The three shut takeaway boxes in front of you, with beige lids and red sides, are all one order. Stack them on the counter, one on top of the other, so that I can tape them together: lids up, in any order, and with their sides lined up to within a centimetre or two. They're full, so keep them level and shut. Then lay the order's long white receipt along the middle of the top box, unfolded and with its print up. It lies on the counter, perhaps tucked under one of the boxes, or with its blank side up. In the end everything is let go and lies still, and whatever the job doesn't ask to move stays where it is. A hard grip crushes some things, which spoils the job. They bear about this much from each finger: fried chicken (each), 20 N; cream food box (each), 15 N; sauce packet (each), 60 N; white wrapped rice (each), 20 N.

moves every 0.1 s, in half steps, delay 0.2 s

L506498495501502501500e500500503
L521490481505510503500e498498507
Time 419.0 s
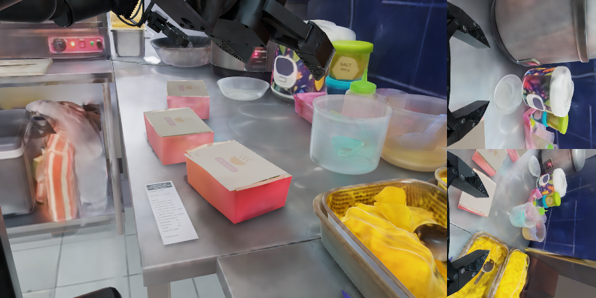C524 R521531374553559561575502433103e407509356 L474563596582556505507499400103e381522517

L540480464510520505500e498494515
L556474442514528509500e496492522
L566472417516536512500e494490529
L570474392519544515500e492486534
L561484370520548517500e492484536
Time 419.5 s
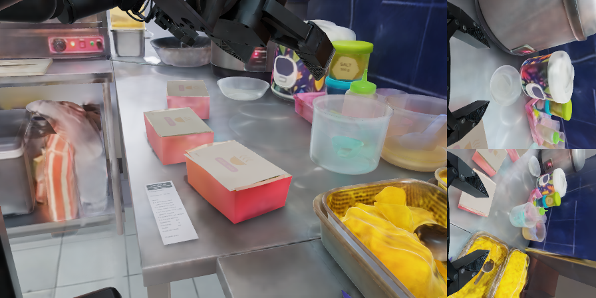C524 R521531374553559561575502433103e407509356 L483560586580560497492505400103e380521520

L550494348522552518500e489482536
L526510334520554520500e488480538
L503522326519554521500e486478539
L474536324516554524500e485478537
L447544327514554525500e484478536
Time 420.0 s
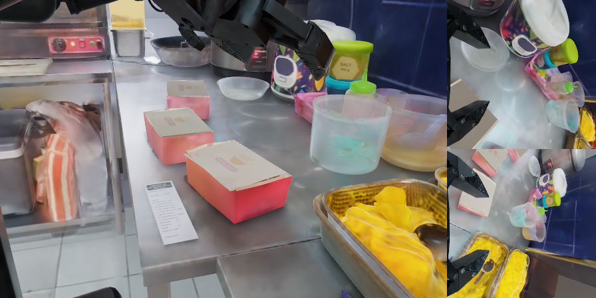C524 R521531374553559561575502433103e407509356 L495559550563574476449516416103e378517528

L425548341513550523500e481476533
L409548356509544522500e480476531
L399544375506540522500e481478527
L399538399505534520500e483480523
L409530423503526519500e488482519
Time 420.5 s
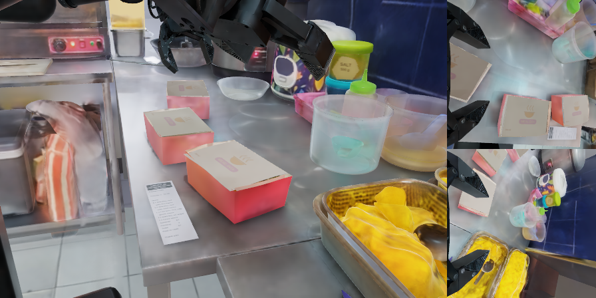C524 R521531374553559561575502433103e407509356 L479570509533587463416509447103e374512536

L428520446504520513500e489486515
L456510469501512507500e492490509
L482504489e497496505
L494502500
hold
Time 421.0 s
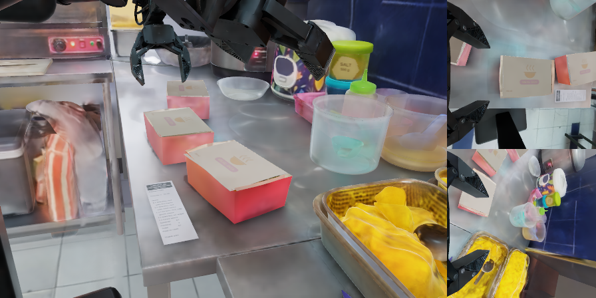C524 R521531374553559561575502433103e407509356 L462575493516590460407500463103e371509540

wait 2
R501498501e502498496
R508496503497496497500e505494488
R516492509493492495500e514490474
R523490517490488495500e521482460
R528486526489484494500e527476449
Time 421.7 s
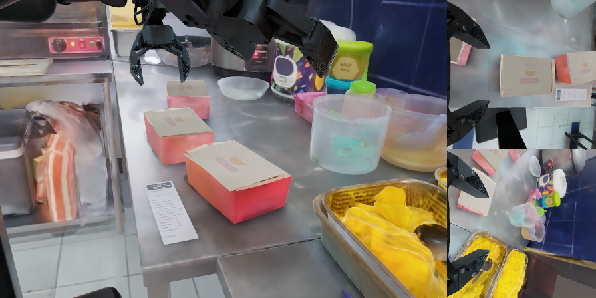C524 R523530375553559561576499435103e409507353 L462575493516591460407500463103e371509540

R532484533486482494500e536468441
R533486543485478492500e542460436
R531488556484474491500e552452432
R526494565485472492500e559444431
R520500576483470493500e569436433
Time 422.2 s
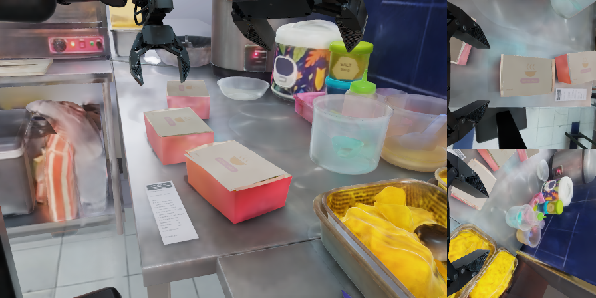C524 R532525385547562562585486450103e419498339 L461575493515591460407500463103e371509540

R512510583483468496500e581430438
R500518594485466498500e589424447
R489528596484466501500e595420456
R473538596486466502500e601418469
R461548594486466505500e604416482
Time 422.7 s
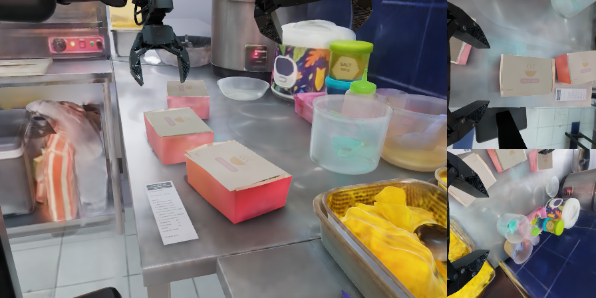C524 R535527407533568565594476477103e439481326 L461575493515591460407500463103e371509540

R447560588485468508500e609418496
R437566580485470508500e611422510
R427574571485470511500e611426525
R419578559485472513500e610432539
R414578545484476512500e603440550
